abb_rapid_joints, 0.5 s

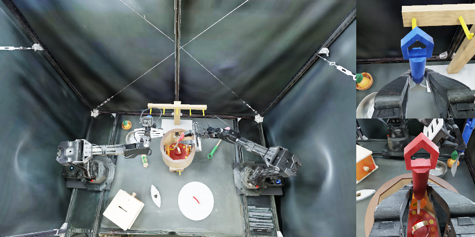R joints -37 -8 33 95 40 -111, 149 -30 273, -10 96 -28, 99 10 2, 17. L joints 12 -1 19 -115 -73 78, 256 144 250, 87 1 -49, 0 -100 0, 17. Camera -204 -17 1252, 44 0 -90, 3 -100 1
T_ROB_R: MoveAbsJ [-37.0,-8.1,32.8,95.2,40.3,-110.9], vmax, fine, tool0;
T_ROB_R: g_MoveTo 17.4;
T_ROB_L: MoveAbsJ [11.9,-0.7,19.0,-115.5,-72.6,78.4], vmax, fine, tool0;
T_ROB_L: g_MoveTo 17.3;

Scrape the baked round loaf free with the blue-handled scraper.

T_ROB_R: MoveAbsJ [-36.8,-7.7,33.3,94.9,40.3,-110.5], vmax, fine, tool0;
T_ROB_R: g_MoveTo 0.0;
T_ROB_L: MoveAbsJ [11.9,-0.8,19.0,-115.4,-72.6,78.4], vmax, fine, tool0;
T_ROB_L: g_MoveTo 0.0;
